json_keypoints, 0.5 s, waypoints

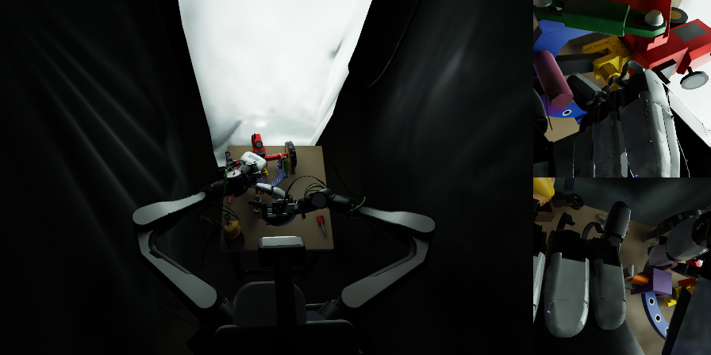R 368 71 188, 74 68 1, 31 -35 89, 65, tips 47 118 64, 48 28 72, 27 74 -2, 39 71 -18, 48 69 -36. L 489 82 83, -10 -35 -93, 98 -21 -3, 14, tips 33 -98 63, 36 -47 71, 25 -74 9, 40 -72 -4, 57 -69 -15. Camera -100 38 1163, 49 -1 -87, 1 -100 1
{"right": {"points": [280.0, -10.0, 187.1, 355.1, 86.0, 150.3, 381.5, 56.6, 225.5], "thumb": [47.1, 117.8, 64.0], "index": [48.2, 28.1, 71.9], "middle": [27.2, 73.7, -2.4], "ring": [39.0, 71.2, -18.0], "little": [48.0, 68.8, -36.1]}, "left": {"points": [501.4, 124.3, 194.7, 505.7, 78.7, 82.6, 472.6, 85.9, 83.4], "thumb": [33.2, -98.1, 63.2], "index": [35.9, -47.1, 70.6], "middle": [25.2, -74.0, 8.7], "ring": [40.4, -72.3, -4.4], "little": [57.0, -69.2, -15.4]}}

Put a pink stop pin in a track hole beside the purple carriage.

{"right": {"points": [281.0, -11.3, 187.2, 355.8, 85.2, 148.0, 383.5, 53.8, 228.1], "thumb": [47.2, 117.1, 63.9], "index": [48.3, 28.5, 71.8], "ring": [39.1, 71.2, -17.9], "little": [47.8, 68.7, -36.2]}, "left": {"points": [503.0, 124.2, 195.5, 514.5, 77.0, 83.2, 467.0, 87.6, 84.4], "thumb": [33.0, -101.7, 64.0], "index": [35.9, -45.9, 70.9]}}
